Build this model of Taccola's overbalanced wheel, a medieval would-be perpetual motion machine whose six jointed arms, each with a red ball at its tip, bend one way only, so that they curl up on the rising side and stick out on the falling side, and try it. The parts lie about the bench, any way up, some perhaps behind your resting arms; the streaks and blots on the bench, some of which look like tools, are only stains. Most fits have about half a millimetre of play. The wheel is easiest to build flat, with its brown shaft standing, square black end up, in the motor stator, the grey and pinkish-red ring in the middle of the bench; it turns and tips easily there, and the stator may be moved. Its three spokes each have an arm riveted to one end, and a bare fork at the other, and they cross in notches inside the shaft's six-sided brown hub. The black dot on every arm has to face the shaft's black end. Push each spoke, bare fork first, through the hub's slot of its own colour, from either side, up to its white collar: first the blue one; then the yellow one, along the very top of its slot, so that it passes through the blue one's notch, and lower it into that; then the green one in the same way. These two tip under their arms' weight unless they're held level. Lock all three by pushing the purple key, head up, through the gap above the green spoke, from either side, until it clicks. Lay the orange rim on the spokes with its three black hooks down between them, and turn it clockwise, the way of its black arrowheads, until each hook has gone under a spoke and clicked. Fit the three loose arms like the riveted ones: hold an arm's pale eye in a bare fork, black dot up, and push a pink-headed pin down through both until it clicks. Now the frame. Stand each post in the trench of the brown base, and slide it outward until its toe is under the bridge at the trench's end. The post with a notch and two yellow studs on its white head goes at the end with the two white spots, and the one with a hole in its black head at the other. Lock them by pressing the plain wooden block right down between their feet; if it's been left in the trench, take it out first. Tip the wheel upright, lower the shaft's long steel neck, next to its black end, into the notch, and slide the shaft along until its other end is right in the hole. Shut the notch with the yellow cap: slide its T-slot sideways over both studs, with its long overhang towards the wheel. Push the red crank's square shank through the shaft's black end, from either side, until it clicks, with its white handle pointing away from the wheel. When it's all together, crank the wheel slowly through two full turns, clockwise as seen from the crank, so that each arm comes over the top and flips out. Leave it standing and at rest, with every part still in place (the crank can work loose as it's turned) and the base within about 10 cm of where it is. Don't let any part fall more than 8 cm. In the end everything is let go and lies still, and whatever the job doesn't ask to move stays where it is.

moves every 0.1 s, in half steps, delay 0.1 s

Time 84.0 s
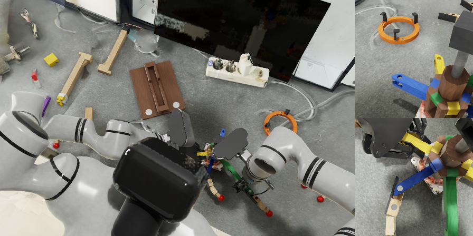C568 R548738293500600501580500560012e587635262 L522742316564577508512500401012e416671317

R492500511
R492500511
R490500512
R492500511
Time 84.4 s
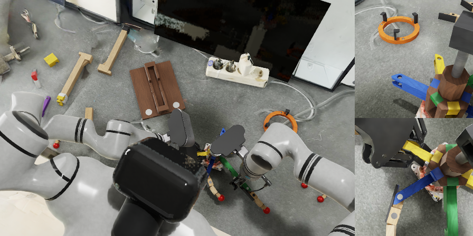C568 R547738295499600501580500560012e585635264 L522742316564577508512500401012e416671317

R494500510
R492500511
R492500511
R492500511
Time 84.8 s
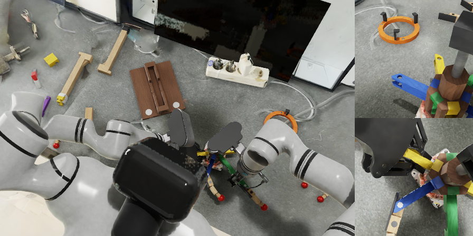C568 R545739297499600501580500560012e584635266 L522742316564577508512500401012e416671317

R492500511
R494500510
R494500510
R492500511
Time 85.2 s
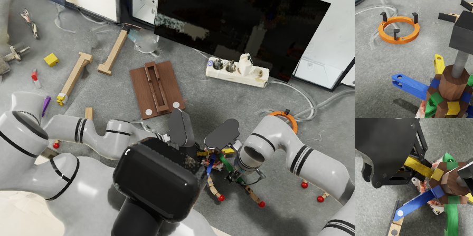C568 R544739299499600501580500560012e582636267 L522742316564577508512500401012e416671317

R492498511
R492498511
R492500511
R492500511
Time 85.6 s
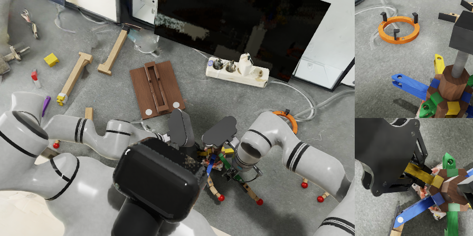C568 R542738301500600501580500560012e580636269 L522742316564577508512500401012e416671317

R492500511
R490500512
R492500511
R492500511
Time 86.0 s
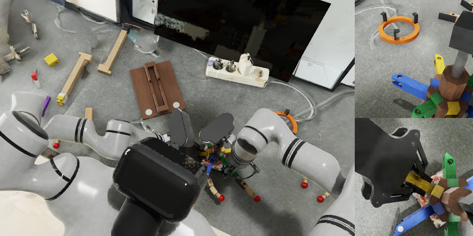C568 R541738303499600501580500560012e579636271 L522742316564577508512500401012e416671317

R492500511
R492500511
R493500508
R492500511
